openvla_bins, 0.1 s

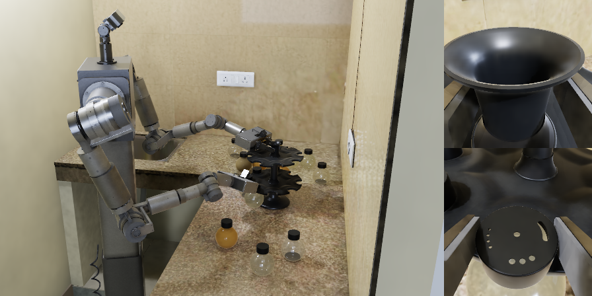R 130 152 1975, 63 15 76, 72 24 -65, 41. L 221 2 1990, 74 38 -56, -67 27 -70, 38. Camera 933, 0 -94 -34

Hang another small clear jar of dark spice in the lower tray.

127 127 130 129 128 129 118 128 128 128 128 128 128 110
